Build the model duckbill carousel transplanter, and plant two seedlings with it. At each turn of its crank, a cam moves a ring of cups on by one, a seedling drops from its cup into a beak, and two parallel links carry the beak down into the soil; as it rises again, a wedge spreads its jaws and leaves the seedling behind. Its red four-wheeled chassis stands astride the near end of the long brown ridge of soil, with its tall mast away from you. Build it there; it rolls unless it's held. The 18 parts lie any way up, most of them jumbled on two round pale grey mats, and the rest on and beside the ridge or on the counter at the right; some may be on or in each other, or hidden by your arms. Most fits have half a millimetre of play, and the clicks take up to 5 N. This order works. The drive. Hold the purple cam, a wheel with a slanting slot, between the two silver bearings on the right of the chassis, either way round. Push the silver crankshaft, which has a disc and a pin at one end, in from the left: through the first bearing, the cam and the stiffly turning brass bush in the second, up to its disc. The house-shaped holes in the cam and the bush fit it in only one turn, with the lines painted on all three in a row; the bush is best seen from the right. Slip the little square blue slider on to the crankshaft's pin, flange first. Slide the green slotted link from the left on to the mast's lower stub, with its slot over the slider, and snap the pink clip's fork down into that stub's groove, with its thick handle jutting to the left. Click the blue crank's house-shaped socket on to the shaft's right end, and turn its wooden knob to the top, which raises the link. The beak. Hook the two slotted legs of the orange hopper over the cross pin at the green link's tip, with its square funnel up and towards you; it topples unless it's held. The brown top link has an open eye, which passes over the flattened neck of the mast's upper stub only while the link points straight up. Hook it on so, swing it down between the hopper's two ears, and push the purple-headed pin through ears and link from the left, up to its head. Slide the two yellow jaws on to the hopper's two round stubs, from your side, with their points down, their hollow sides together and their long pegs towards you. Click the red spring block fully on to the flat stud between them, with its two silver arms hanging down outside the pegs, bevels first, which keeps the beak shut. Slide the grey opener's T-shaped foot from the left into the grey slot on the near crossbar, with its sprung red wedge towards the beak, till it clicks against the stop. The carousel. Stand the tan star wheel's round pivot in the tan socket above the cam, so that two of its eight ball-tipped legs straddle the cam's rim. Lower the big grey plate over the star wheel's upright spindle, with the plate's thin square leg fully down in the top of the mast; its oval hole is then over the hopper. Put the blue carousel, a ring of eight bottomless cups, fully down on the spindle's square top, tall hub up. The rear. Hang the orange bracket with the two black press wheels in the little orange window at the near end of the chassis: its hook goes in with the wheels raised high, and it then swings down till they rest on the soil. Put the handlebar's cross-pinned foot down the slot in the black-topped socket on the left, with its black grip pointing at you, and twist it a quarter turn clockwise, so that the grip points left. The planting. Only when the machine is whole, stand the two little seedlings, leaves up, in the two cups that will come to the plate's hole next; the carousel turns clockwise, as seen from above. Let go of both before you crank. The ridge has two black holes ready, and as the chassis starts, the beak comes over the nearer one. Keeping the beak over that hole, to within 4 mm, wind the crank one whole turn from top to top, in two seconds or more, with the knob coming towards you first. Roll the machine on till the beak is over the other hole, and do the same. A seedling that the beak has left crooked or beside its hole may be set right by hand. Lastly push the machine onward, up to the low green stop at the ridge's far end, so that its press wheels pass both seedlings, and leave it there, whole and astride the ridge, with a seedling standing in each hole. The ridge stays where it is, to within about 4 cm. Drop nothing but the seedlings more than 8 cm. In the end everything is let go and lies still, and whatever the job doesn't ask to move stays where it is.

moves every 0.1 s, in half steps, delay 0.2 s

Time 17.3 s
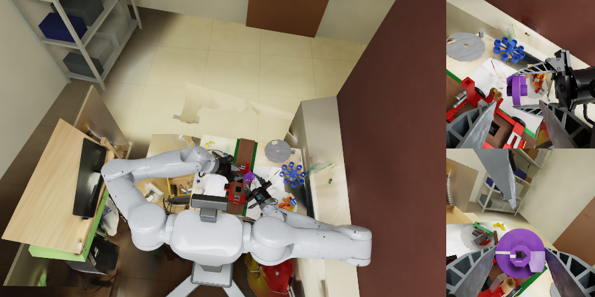C561 R535787373457519588574452547051e613722286 L527779370577564503531467411051e401737350

R491496500
R492498501503498501490
R492496501
R492496501504498500490
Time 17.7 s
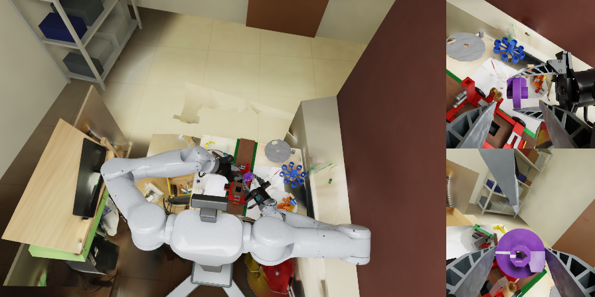C561 R534786372456517588574451546051e613723287 L527779370577564503531467411051e401736350

R491496500
R493498499503500501490
R494496501503500503490
R492496501
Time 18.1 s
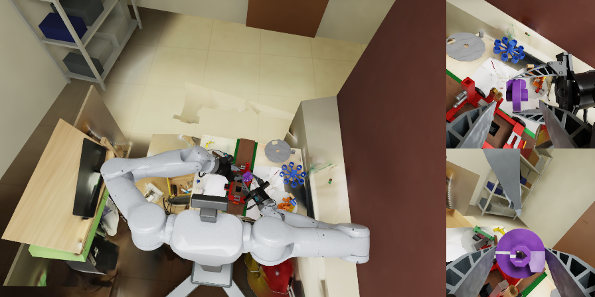C561 R533786372456515588573450546051e612723288 L527779370577564503531467411051e401736350

R492496501504498500490
R491496500
R494498501
R496498502 Le499490503
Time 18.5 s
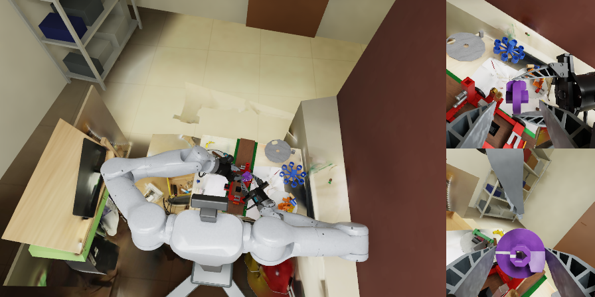C561 R532786372455513588574449545051e612724289 L527779370577564503531467411051e401736350

R496498502 Le499490503
R496498502
R496498502
hold
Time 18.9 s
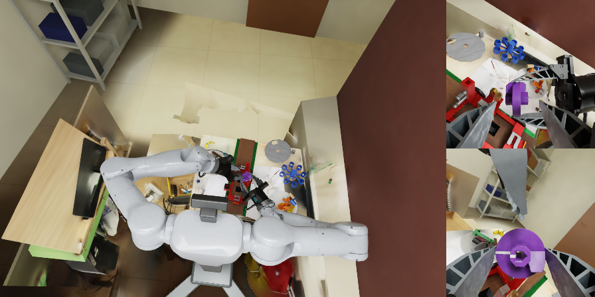C561 R531786372455513588574449545051e612724289 L527779370577564503531466411051e401735351

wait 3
L504506500
L509510500499502498500
L513512499
L513514499
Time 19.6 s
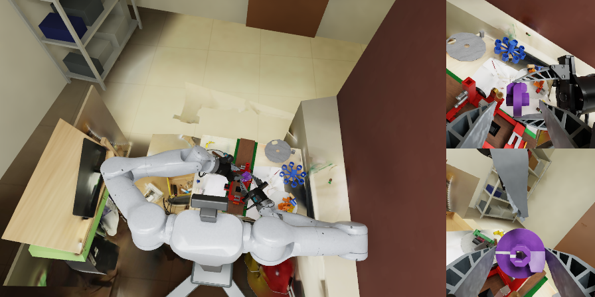C561 R531786372455513588573449545051e612725290 L527780370577563503531467411051e401735351

L512512497
L507508497
L507506497
L510508498498500501500
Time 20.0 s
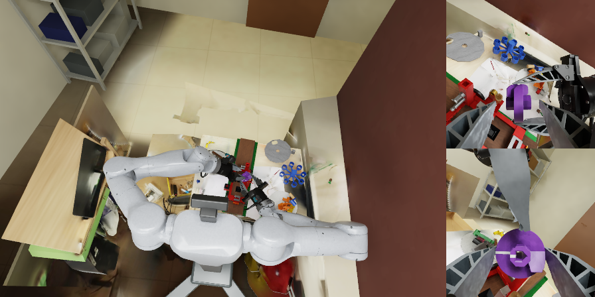C561 R531786372455513588573449545051e612725290 L529782370578563503531466411051e403736352

L510508498
L509508496
L507508497
L508506499
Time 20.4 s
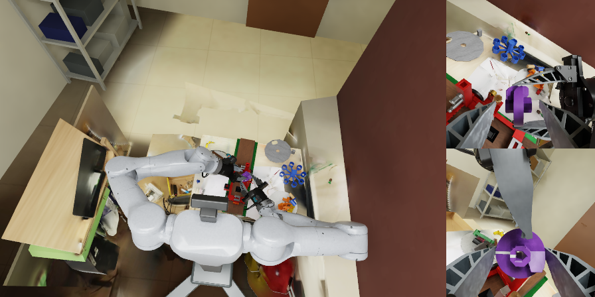C561 R531786372455513588573449545051e612725290 L531783370577563502531466411051e405737353

L508506499
L507506497
L507506497
L508506499
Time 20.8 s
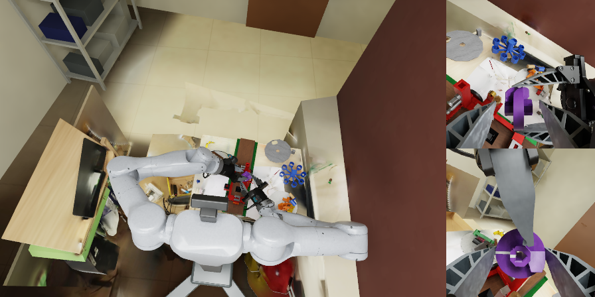C561 R531786372455513588573449545051e612725290 L532784370577563502531466411051e406737353

L508506499
L508508499
L507506497
L505504496
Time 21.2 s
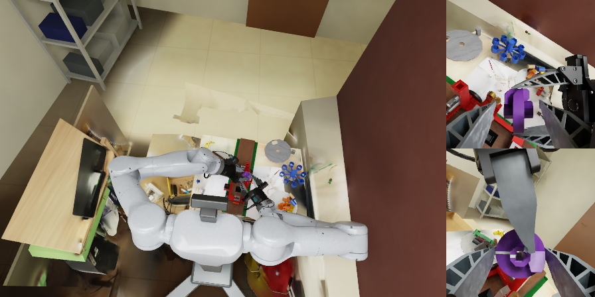C561 R531786372455513588573449545051e612725290 L533785370577563502531466411051e407738353

L503502497
L504502498499502498460
L504502498499502498460
L501502497500500500464
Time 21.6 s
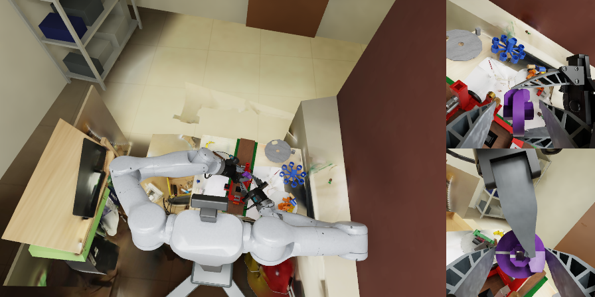C561 R531786372455513588573449545051e612725290 L533786370577563502531465411044e407738354

L499500498500500500467
L499500498500500500467
L500500500500500500467
hold
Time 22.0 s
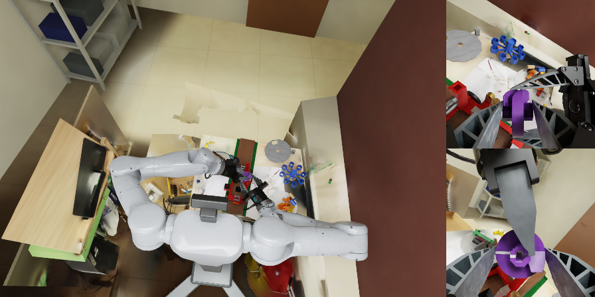C561 R531786372455513588573449545052e612725290 L534786370578563502530465411034e407738354

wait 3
R500498500501500502514
R500498500501500502512
R500500500502500499510
hold
R502504499
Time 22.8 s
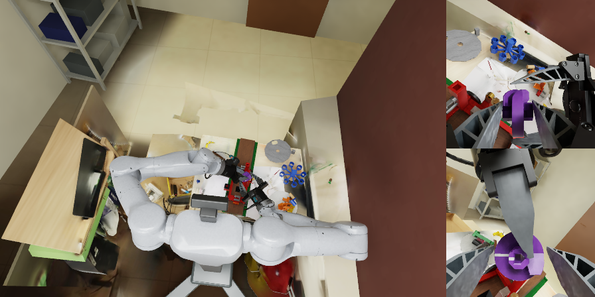C561 R531785372455512588574449544062e612725290 L534786370578563502530465411034e407738354

R502504499
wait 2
R505500491
R507498486
R509498485
R507498486
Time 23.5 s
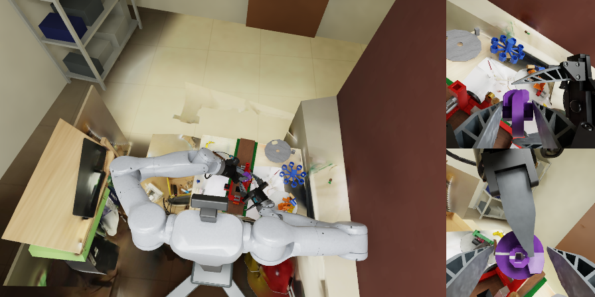C561 R531785371455512588573448544062e612724289 L534786370578563502530465411034e407738354

R506498489
R506498489
R506498489
R507498490
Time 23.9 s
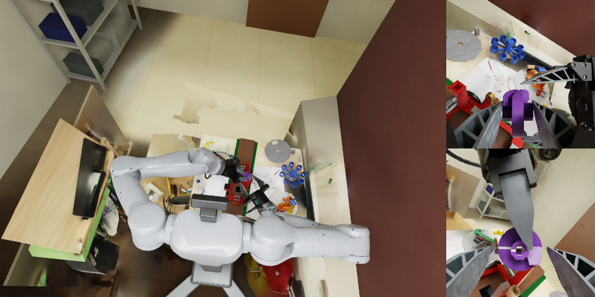C561 R532785369455512588573448544062e612723287 L534786370578563502530465411034e407738354

R505498491
R505498491
R503498492
R503498492
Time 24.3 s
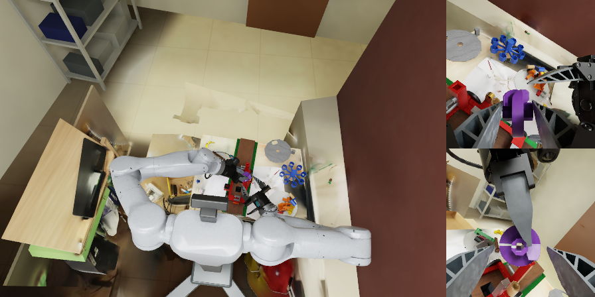C561 R533785367455512588573448544062e613722285 L534786370578563502530465411034e407738354

R503498492
R504498494
R504498494
R501498493
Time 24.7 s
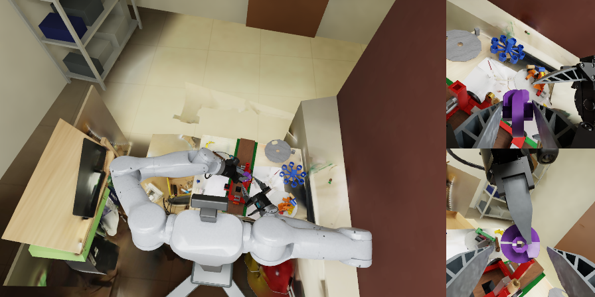C561 R534785366455512588573448544062e613721284 L534786370578563502530465411034e407738354

R501498493
R504498494
R504498494
R503498492
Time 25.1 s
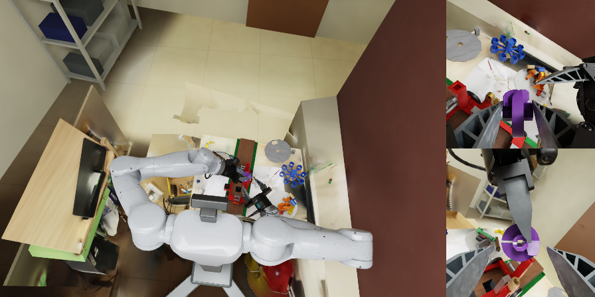C561 R534785365455512588573448544062e613721283 L534786370578563502530465411034e407738354

R501498493
R502498495
R502498495
hold
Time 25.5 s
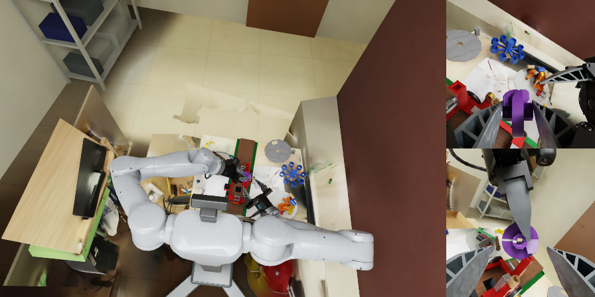C561 R535784364455512588573448544062e613720282 L534786370578563502530465411034e407738354

hold
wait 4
L500500500491500500490
L501500502484498498490
R498500501501504493466 L503500507479496498490
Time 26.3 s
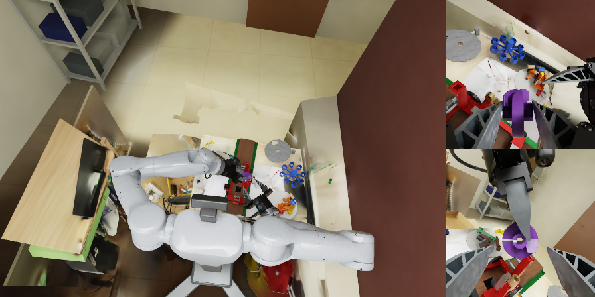C561 R535784363455512588573448544062e613720281 L534786370578563502530465411034e407738354

R496500500505506487466 L503500503473496499490
R491498495508510479478 L503500503469494499490
R490500493508514474495 L504500505466494498490
R486500493508514474500 L504502505466494498490
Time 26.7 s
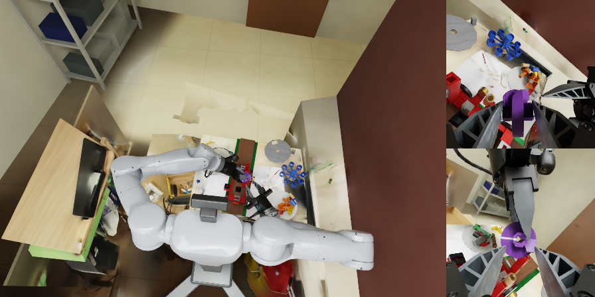C561 R536784363460512591571442540031e612721283 L534786370578562492532449420034e409739354

R484500494508512474500 L502502505467494499490
R484500494506506484500 L503502501479496498490
R484500494504506485500 L503502503481496497490
R491502495506510480500 L504500500475498498490e509486511
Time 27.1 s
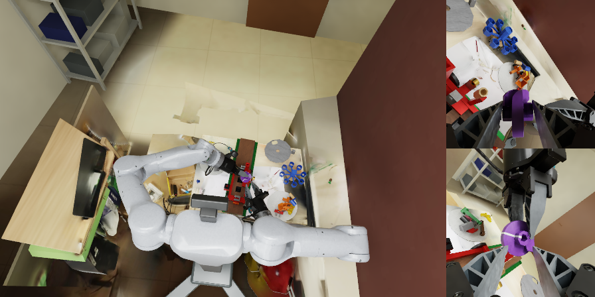C561 R535784363472513595562427528029e612725288 L534786371579558481535432435034e411740355

R487500495506508484500 L502502505478498499490e510480513
R487502495504506485500 L501504506483496501490
R489502496503506483500 L501504502480496500490
R490500498506508484500 L502504499480498500490
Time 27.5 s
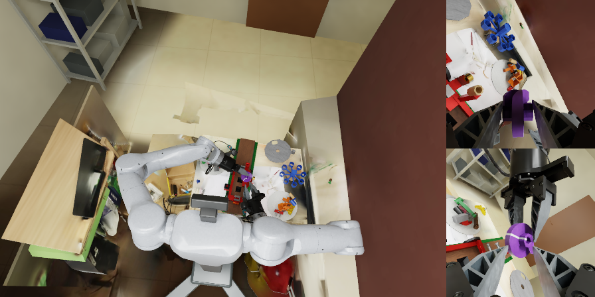C561 R534784362480512597553418521029e611731293 L534785371581553474535422448034e412739357

R490498498506506489500 L502504499485498500490
R490502498503504488500e490530502 L502504499484498498490e509486509
R495502498504508485500e489534496 L502504499480498500490e509482511
R494502496505510482500 L500506504481496502490
